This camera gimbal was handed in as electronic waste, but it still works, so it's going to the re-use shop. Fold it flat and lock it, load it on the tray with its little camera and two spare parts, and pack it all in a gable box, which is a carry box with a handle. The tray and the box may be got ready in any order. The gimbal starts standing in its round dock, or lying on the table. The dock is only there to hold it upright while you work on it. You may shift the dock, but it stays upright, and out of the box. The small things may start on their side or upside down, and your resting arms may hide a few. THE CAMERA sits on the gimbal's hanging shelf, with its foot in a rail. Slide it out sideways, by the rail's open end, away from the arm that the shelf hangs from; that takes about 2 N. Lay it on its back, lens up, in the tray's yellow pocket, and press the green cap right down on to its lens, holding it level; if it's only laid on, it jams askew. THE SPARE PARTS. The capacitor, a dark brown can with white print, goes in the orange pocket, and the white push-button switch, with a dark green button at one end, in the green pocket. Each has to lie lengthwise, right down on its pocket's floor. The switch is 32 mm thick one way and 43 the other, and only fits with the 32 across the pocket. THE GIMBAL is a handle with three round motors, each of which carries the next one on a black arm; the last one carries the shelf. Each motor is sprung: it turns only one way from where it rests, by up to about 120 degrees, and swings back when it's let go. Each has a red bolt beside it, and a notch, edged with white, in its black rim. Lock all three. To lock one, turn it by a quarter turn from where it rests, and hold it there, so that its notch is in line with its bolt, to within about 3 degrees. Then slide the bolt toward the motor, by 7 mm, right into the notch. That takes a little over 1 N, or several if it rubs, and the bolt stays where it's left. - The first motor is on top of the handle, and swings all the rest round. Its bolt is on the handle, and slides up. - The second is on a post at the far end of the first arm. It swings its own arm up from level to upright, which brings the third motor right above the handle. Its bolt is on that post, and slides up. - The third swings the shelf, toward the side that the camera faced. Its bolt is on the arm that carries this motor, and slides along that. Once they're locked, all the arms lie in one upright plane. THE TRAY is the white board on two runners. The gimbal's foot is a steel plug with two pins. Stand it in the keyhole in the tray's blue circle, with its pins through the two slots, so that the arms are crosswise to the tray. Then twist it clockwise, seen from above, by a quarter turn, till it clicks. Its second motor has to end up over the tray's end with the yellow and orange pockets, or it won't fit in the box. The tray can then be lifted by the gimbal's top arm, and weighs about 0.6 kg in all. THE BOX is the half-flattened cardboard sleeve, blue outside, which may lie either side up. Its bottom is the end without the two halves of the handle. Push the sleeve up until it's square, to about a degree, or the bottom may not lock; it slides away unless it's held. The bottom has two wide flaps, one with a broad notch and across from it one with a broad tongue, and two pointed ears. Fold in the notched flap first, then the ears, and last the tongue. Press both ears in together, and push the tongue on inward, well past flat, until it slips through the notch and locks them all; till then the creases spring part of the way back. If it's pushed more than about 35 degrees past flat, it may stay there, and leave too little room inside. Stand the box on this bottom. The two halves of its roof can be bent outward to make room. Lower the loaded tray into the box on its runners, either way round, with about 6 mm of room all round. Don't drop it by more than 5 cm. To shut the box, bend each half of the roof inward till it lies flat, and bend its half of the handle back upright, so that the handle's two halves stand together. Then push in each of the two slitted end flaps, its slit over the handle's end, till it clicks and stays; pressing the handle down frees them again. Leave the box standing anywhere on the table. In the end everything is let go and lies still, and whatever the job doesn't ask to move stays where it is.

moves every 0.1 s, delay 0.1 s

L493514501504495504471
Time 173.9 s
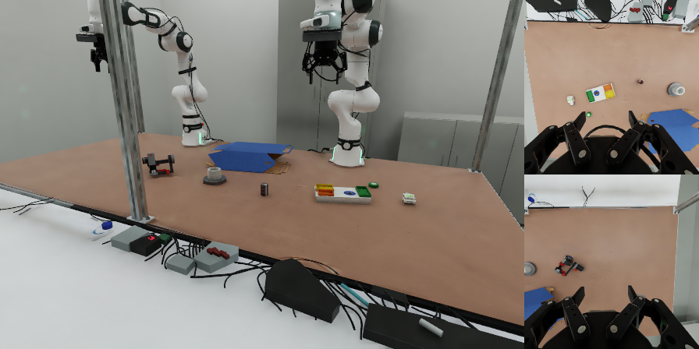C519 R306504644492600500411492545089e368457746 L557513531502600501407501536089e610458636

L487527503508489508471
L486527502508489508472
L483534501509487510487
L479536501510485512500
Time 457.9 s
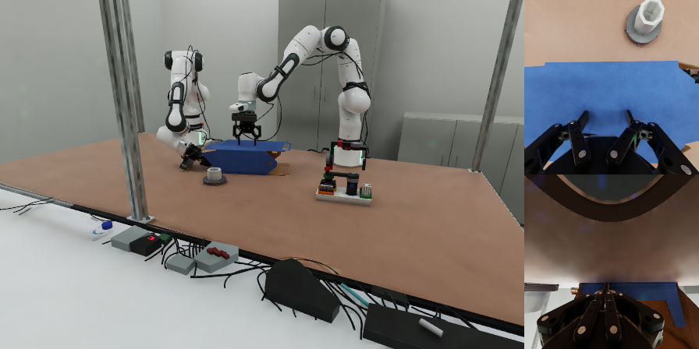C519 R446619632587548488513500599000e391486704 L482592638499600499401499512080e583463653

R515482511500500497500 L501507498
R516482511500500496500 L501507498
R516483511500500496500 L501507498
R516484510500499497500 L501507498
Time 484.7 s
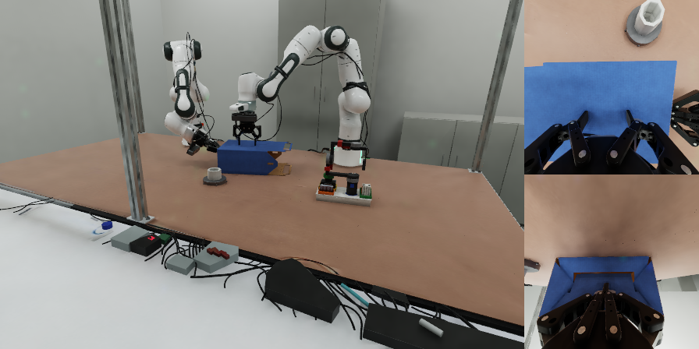C519 R452604645586550489512500599000e387472717 L482592638499600499401500512080e583463653

R473501501 L501507499
R466493504501501506500 L501507499
R465483507502500510500 L501507499
R468472507503501516500 L501507499
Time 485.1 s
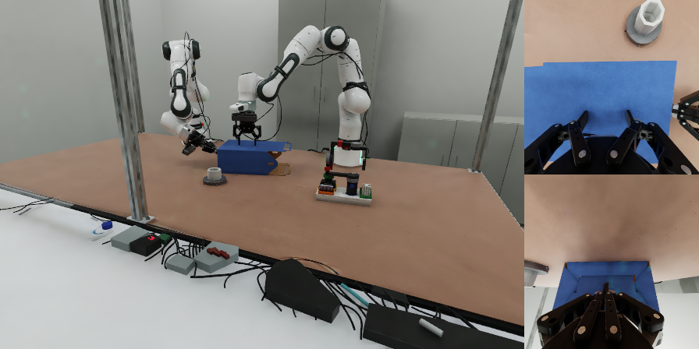C519 R446605644585552489513500599000e385471718 L482592638499600499401500512080e583463653

R471464506503501521500 L501507499
R473460506503502524500 L501507499
R474459506503502525500 L501507499
R483472505502502518500 L501507499
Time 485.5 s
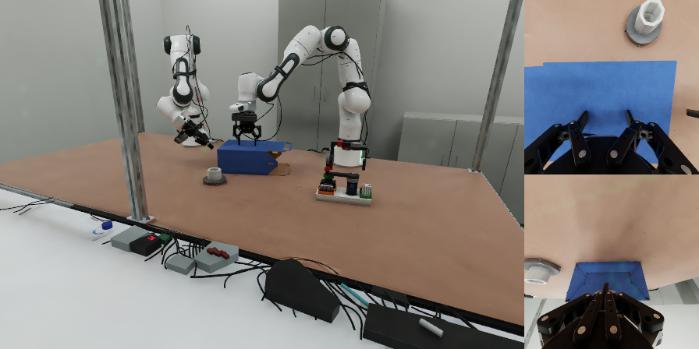C519 R435594645573568492512499599000e384463730 L482592638499600499401500512080e583463653

R491485504500502511500 L501507499
R496499503500502505500 L501507499
R497509501501502503500 L501507499
R498511499501501503500 L501507499
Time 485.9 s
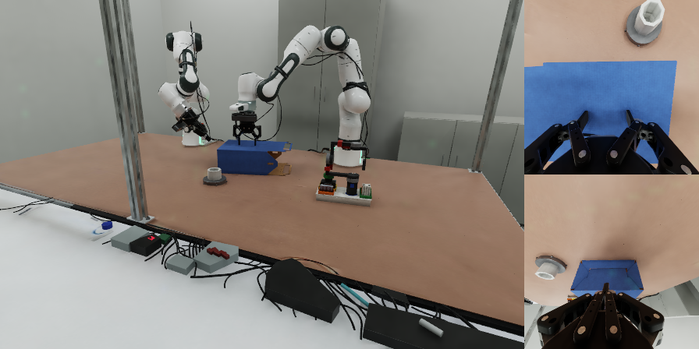C519 R432586646566575492513500599000e385458741 L482592638499600499401500512080e583463653

R499509497 L501507499
R500508496 L501507499
R501508495 L501507499
R501508495 L501507499
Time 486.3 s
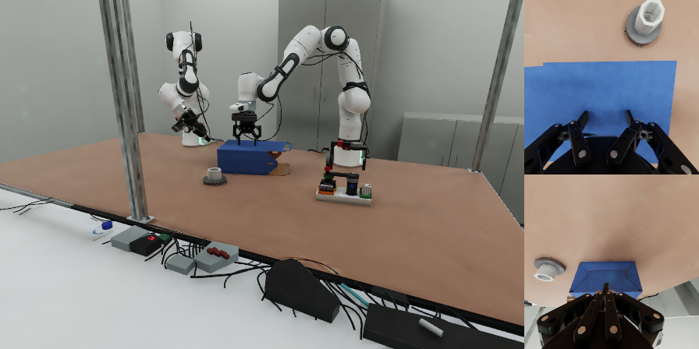C519 R431587647565575492513500599000e384458741 L482592638499600499401500512080e583463653

R501507496 L501507499
R501507496 L501507499
R501507496 L501507499
R501507496 L501507499
R501507496 L501507499
R501507496 L501507499
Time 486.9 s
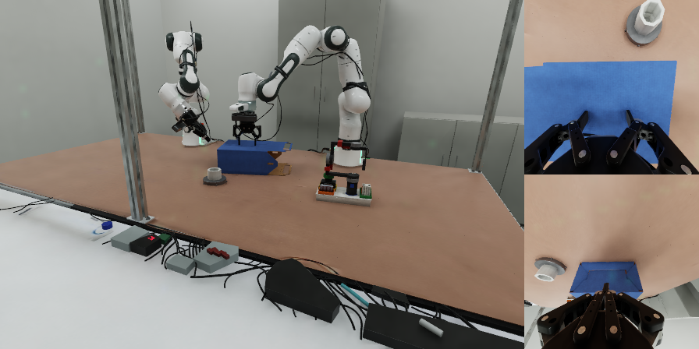C519 R432587647565576492513500599000e385458741 L482592638499600499401500512080e583463653

R501507496 L501507499
R501506497 L501507499
R500505497 L501507499
R500503496 L501507499
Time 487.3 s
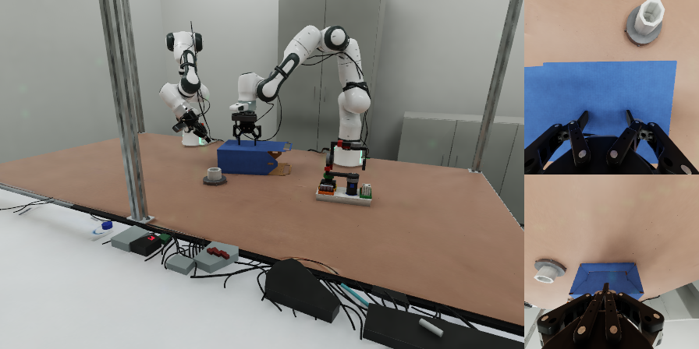C519 R432588647564577491513500599000e385458740 L482592638499600499401500512080e583463653

R500502496 L501507499
R500501496 L501507499
R500501496 L501507499
R500501496 L501507499
R501501496 L501507499
R501501496 L501507499
R501501496 L501507499
R501501496 L501507499
R501501496 L501507499
R501500497 L501507499
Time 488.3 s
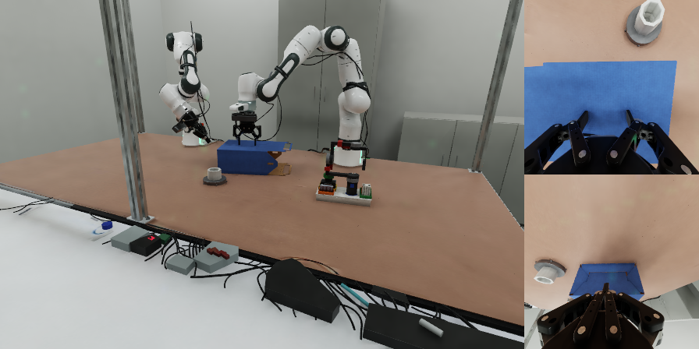C519 R432589646563577492513500599000e385458740 L482592638499600499401500512080e583463653

L501507499
L501507499
L501507499
L501507499
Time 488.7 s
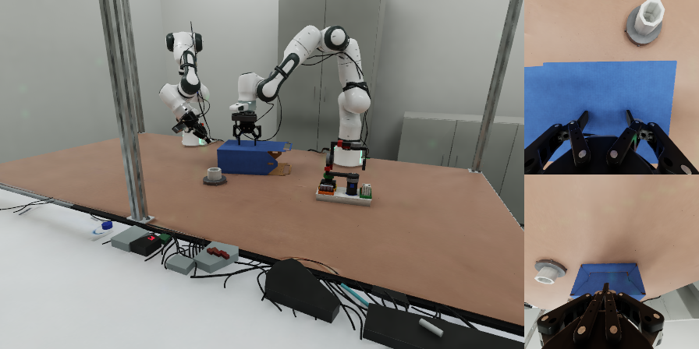C519 R432589646564577492513500599000e385459739 L482592638499600499401500512080e583463653

L501507499
L501507499
L501507499
L501507499
L501507499
L501507499
L501507499
L501507499
L501507499
L501485499502502498465
L501463500503502498465
L502451500510506494465
L504444501517509491481
